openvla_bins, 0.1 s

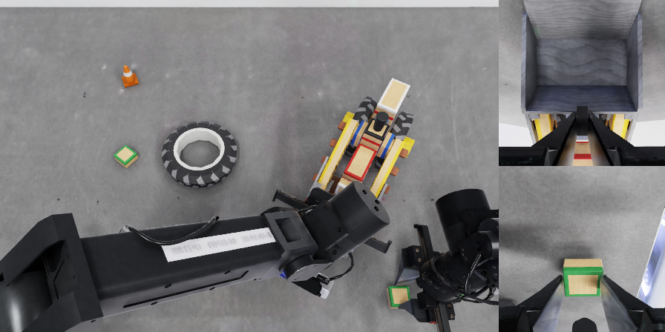R 237 201 683, -26 49 83, 0 86 -50, 30. L 140 60 688, 35 -18 92, -87 -43 24, 9. Camera 716, 1 -51 -86

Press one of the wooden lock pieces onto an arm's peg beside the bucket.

129 123 124 137 121 137 0 128 128 128 128 128 128 0
